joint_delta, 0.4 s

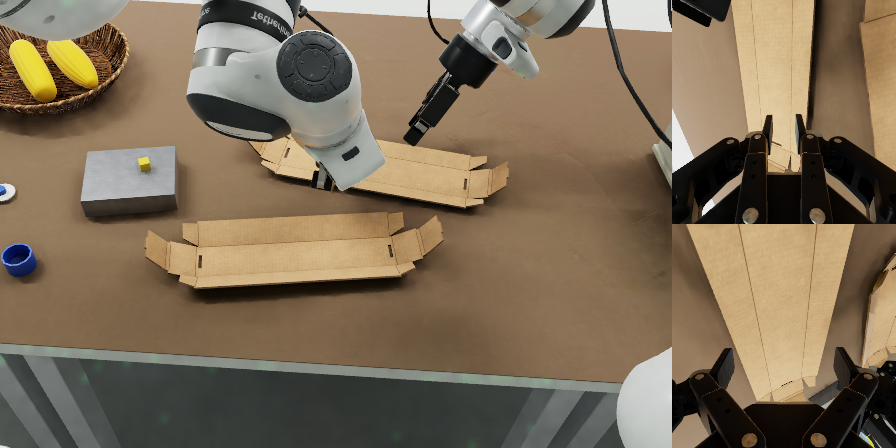R joints 2 23 9 -109 36 114 101, 531 -137 58, -29 52 -81, -88 19 43, 87. L joints -14 10 -33 -130 65 153 3, 461 -23 71, 54 -9 -84, -82 16 -55, 26. Camera -246 -17 721, 66 -1 -75, 3 -100 4

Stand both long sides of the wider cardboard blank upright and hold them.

R491509506529518484488501 L469523518502628495369501
